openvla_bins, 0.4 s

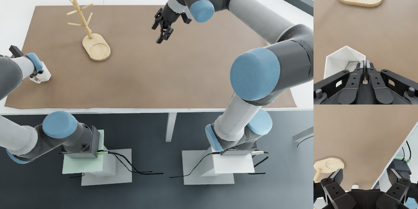R -3 -323 979, -50 50 70, 24 86 -44, 85. L -608 -173 1088, 36 3 93, 70 66 -29, 3. Camera 1035, 0 -42 -91

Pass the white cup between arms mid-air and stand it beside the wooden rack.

128 128 128 128 128 128 255 129 132 140 126 125 129 1
